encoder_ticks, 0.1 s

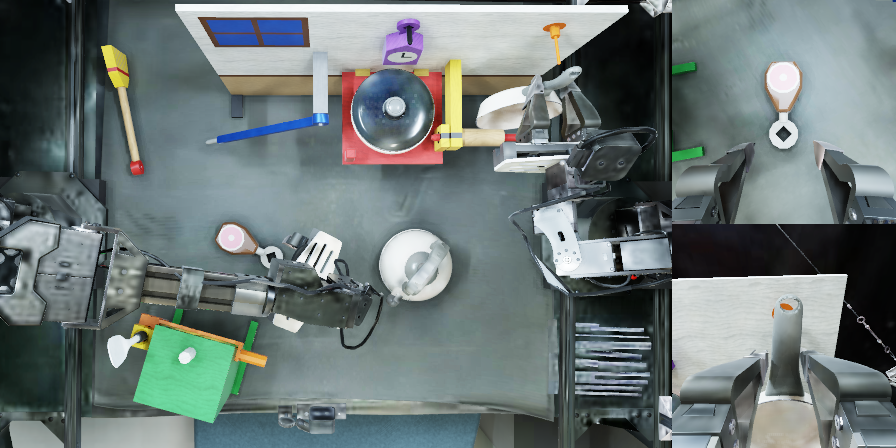R joints 7 -24 56 -81 92 125, 190 -275 274, 99 3 -11, 3 -100 -3, 25. L joints -9 36 -13 5 94 16, -45 77 65, 18 43 -89, 90 -44 -3, 60. Camera 1 2 868, 2 -2 -100, 1 -100 2
2127,1771,2687,1127,3090,3465,25,1941,2459,1898,2105,3116,2226,60

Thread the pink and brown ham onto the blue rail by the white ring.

2120,1817,2701,1121,3090,3489,0,1930,2479,1876,2115,3129,2215,60
